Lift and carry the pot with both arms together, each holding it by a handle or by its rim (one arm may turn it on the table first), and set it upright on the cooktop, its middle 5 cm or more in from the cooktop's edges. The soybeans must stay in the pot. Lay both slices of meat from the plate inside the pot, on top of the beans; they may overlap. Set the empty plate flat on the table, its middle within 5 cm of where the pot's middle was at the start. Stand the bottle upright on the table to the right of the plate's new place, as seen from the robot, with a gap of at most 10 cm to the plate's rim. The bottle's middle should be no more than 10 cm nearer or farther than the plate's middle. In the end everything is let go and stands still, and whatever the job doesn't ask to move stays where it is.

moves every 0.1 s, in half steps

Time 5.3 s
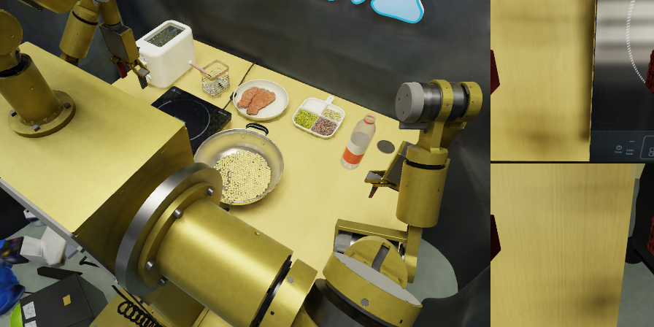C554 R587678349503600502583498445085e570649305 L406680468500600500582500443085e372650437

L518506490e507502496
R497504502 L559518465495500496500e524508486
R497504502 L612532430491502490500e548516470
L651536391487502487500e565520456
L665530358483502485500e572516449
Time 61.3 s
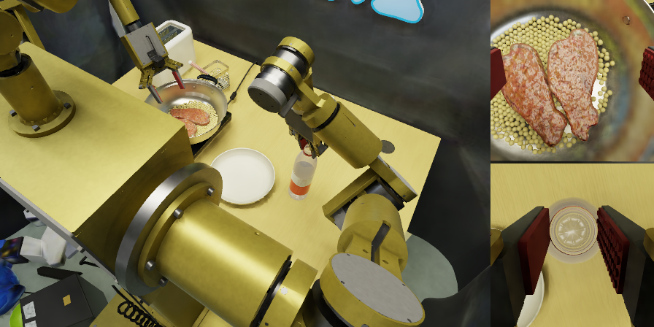C554 R540663382525595520565499424030e566627331 L444668438538585463430500428079e339613459

R500506500501500502520
R500504500500500500520
R500502500500500500516e488514501
R500500500e488514501
R497492499500500500508
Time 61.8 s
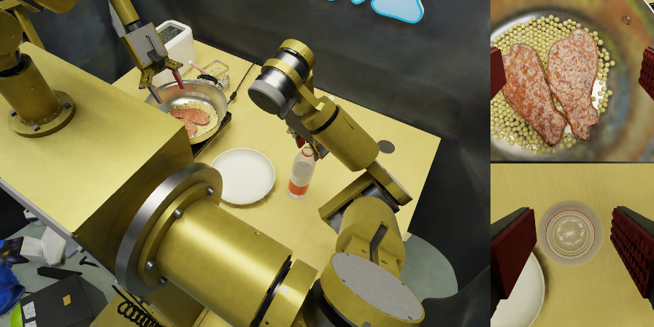C554 R540664382524595520565500424048e564629330 L444668438538585463430500428079e339613459

R500480500500500500508
R500474500500500500517
R500472500500500500513
R498476501500500500509
R497476499500500500509
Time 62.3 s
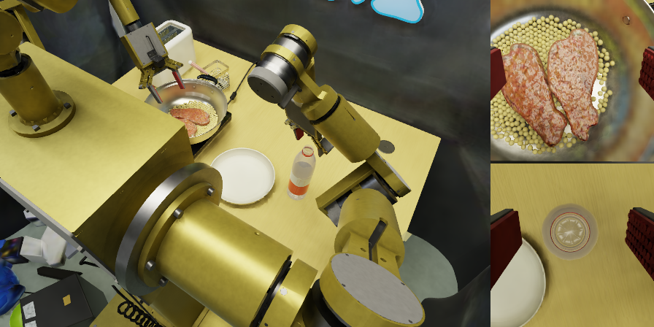C554 R540657382524595520566499425065e563625333 L444668438538585463430500428079e339613459

R497474499500500500508
R497472499501500502507
R497476499e513470505
R499476498500500500507e518464505
R504472499501500497507
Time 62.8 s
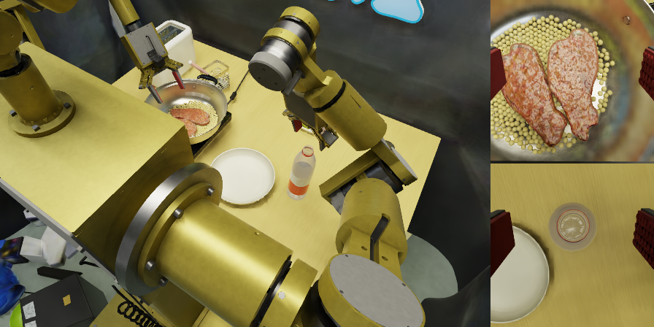C554 R539650381524595520566499425074e564618336 L444668438538585463430500428079e339613459

R498472501502500499506
R497482499
R500494500e513482498
Re515484497
R504498499
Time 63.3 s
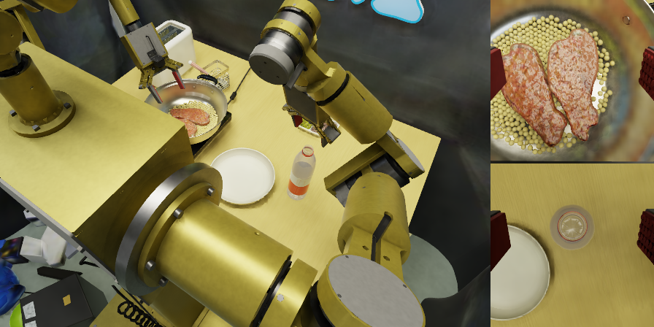C554 R539647381524595521566500425076e565614336 L444668438538585463430500428079e339613459

hold
hold
hold
hold
hold
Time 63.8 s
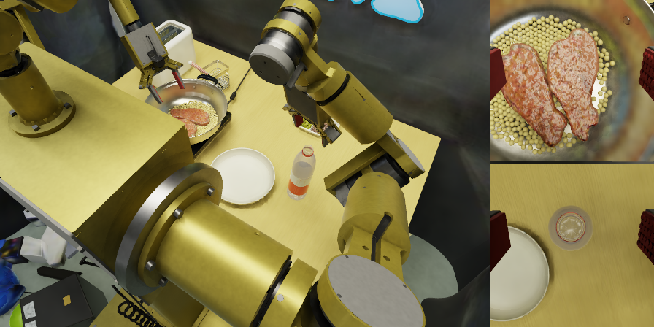C554 R539647381524595521566499425076e565614336 L444668438538585463430500428079e339613459

hold
hold
hold
hold
hold
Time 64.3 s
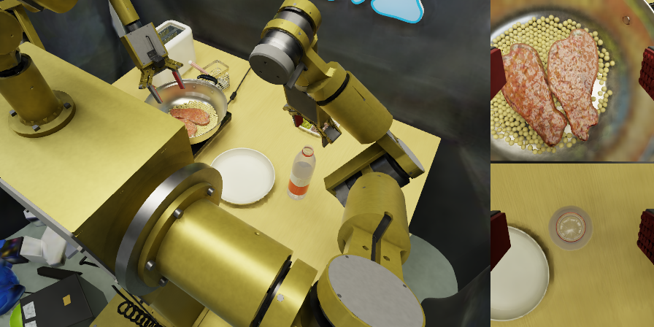C554 R539647381524595521566499425076e565614336 L444668438538585463430500428079e339613459

hold
hold
hold
hold
hold
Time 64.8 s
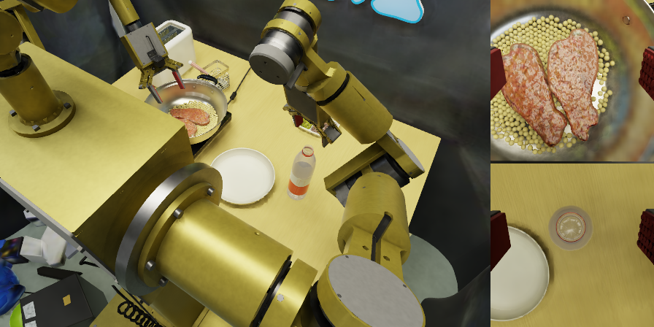C554 R539647381524595521566499425076e565614336 L444668438538585463430500428079e339613459

done
